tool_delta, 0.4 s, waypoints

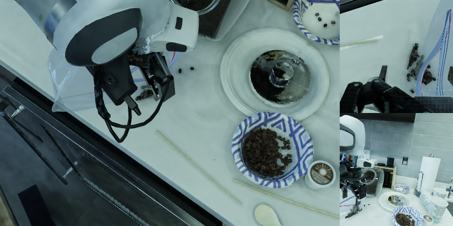R -47 749 392, -1 100 1, -60 -1 80, 88. Camera 836, 0 92 40, 100 0 0

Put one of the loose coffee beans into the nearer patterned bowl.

R492502511501499501500
